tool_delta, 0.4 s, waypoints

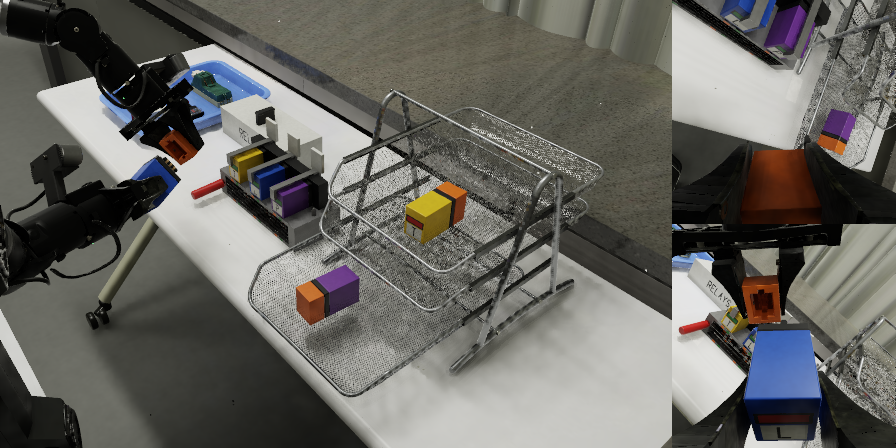R -250 500 731, 50 14 85, 72 -61 -33, 36. L -217 509 855, 62 77 -16, 72 -64 -29, 36. Camera 704, 0 61 79, 100 -1 0

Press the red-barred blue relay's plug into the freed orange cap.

R506489514503502494484 L500500500500500500485
